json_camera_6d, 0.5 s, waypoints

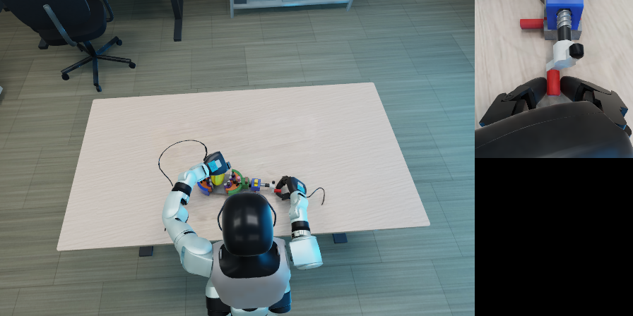R 172 140 1148, -62 31 72, 11 -87 47, 13, tips -10 72 124, -9 93 122, -47 42 55. L -89 39 1127, -12 8 99, 97 -19 14, 29, tips 11 62 126, 12 99 130, 46 40 54. Camera 1105, -2 -47 -88
{"right": {"position": [0.172, 0.140, 1.148], "rotation": [-0.776, -0.374, -0.508, 0.111, -0.873, 0.474], "gripper": 0.013, "thumb": [-0.010, 0.072, 0.124], "index": [-0.009, 0.093, 0.122], "middle": [-0.047, 0.042, 0.055]}, "left": {"position": [-0.089, 0.039, 1.127], "rotation": [-0.195, -0.979, 0.058, 0.973, -0.186, 0.137], "gripper": 0.029, "thumb": [0.011, 0.062, 0.126], "index": [0.012, 0.099, 0.130], "middle": [0.046, 0.040, 0.054]}}

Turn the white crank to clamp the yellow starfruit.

{"right": {"position": [0.172, 0.140, 1.148], "rotation": [-0.776, -0.374, -0.508, 0.110, -0.873, 0.475], "gripper": 0.000, "thumb": [-0.010, 0.072, 0.124], "index": [-0.009, 0.093, 0.122], "middle": [-0.047, 0.042, 0.055]}, "left": {"position": [-0.083, 0.036, 1.125], "rotation": [-0.185, -0.981, 0.051, 0.976, -0.177, 0.126], "gripper": 0.026, "thumb": [0.011, 0.061, 0.126], "index": [0.012, 0.100, 0.130], "middle": [0.046, 0.040, 0.054]}}
